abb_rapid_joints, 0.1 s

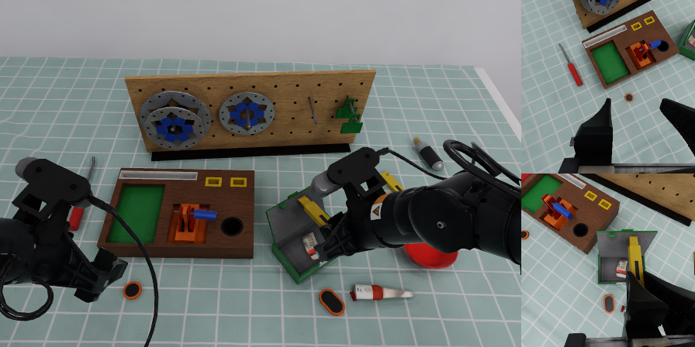R joints 33 90 -49 7 20 -8, 309 -89 87, 43 31 -85, 57 -82 -2, 17. L joints -11 62 -36 -13 39 26, 243 233 124, 43 -20 -88, -44 -90 -1, 80. Camera 34 32 551, 63 -2 -78, 0 -100 3
T_ROB_R: MoveAbsJ [33.0,89.7,-48.5,7.3,20.3,-8.3], vmax, fine, tool0;
T_ROB_R: g_MoveTo 17.5;
T_ROB_L: MoveAbsJ [-11.5,62.0,-35.6,-13.5,39.1,26.3], vmax, fine, tool0;
T_ROB_L: g_MoveTo 80.5;

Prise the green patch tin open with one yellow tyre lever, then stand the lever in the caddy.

T_ROB_R: MoveAbsJ [33.6,90.5,-48.8,5.8,19.6,-6.8], vmax, fine, tool0;
T_ROB_R: g_MoveTo 0.0;
T_ROB_L: MoveAbsJ [-9.1,61.2,-35.2,-14.3,39.2,26.9], vmax, fine, tool0;
T_ROB_L: g_MoveTo 81.4;
